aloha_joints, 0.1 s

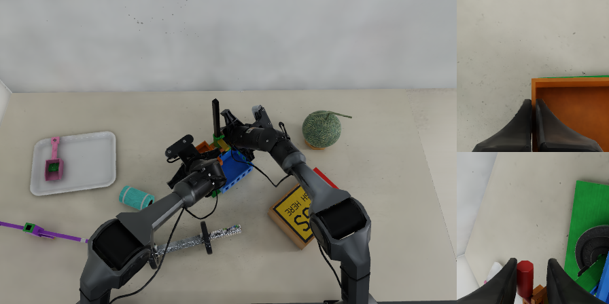R joints 25 120 -91 45 27 39, 486 -7 144, 47 55 -69, -54 -44 -72, 24. L joints -43 116 -86 39 62 -100, 400 98 124, 47 33 -82, 60 -80 3, 3. Camera -2 -7 1046, 43 -1 -90, -2 -100 0
[-0.755, 2.026, -1.497, 0.688, 1.078, -1.747, 0.03, 0.437, 2.093, -1.586, 0.778, 0.470, 0.684, 0.23]

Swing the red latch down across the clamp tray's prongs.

[-0.752, 2.028, -1.497, 0.690, 1.087, -1.756, 0.00, 0.403, 1.986, -1.501, 0.796, 0.505, 0.651, 0.23]
